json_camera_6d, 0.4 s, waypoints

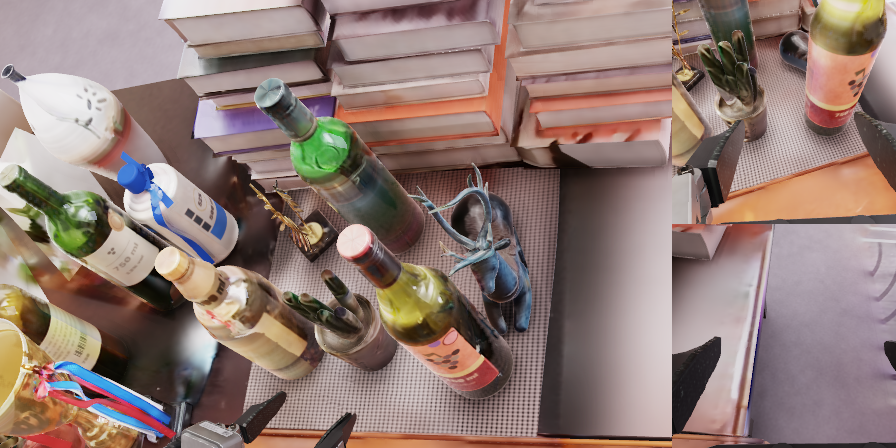R 384 77 643, 37 -43 82, 87 -13 -47, 100. L -18 163 787, 55 -46 69, 81 13 -57, 71. Camera 859, -45 -43 -78
{"right": {"position": [0.384, 0.077, 0.643], "rotation": [-0.313, -0.891, -0.329, 0.874, -0.135, -0.467], "gripper": 0.100}, "left": {"position": [-0.018, 0.163, 0.787], "rotation": [-0.176, -0.877, -0.447, 0.814, 0.126, -0.567], "gripper": 0.071}}

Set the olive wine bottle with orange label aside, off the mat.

{"right": {"position": [0.384, 0.077, 0.643], "rotation": [-0.313, -0.891, -0.329, 0.874, -0.135, -0.467], "gripper": 0.100}, "left": {"position": [-0.007, 0.057, 0.683], "rotation": [-0.219, -0.761, -0.611, 0.778, 0.242, -0.580], "gripper": 0.070}}
